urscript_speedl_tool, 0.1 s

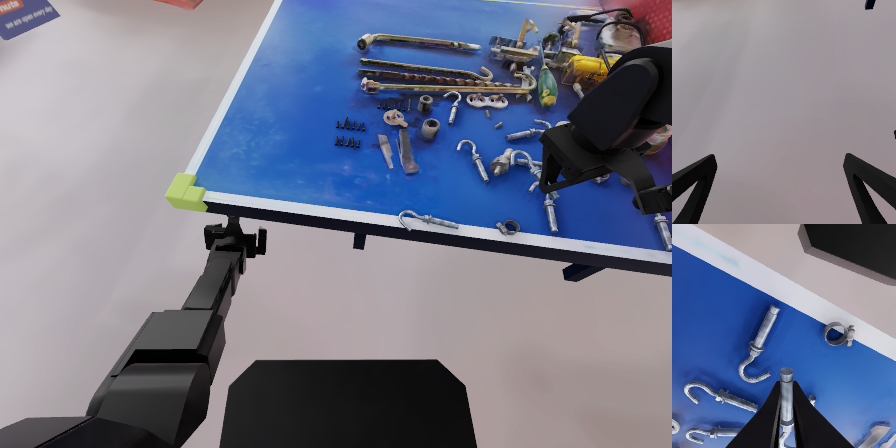R 306 344 263, 1 100 1, -95 1 -32, 9. L -257 696 386, -11 55 83, 98 18 1, 99. Base. Camera 407, 0 87 50, 100 0 0

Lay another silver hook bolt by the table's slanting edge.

speedl(in_tool([0.101, -0.125, 0.000, -0.02, 0.04, 0.53]), a=5) # right
rq_move(255) # right
speedl(in_tool([0.000, 0.000, 0.000, 0.00, 0.00, 0.00]), a=5) # left
rq_move(3) # left
set_base([0.000, 0.000, 0.01])
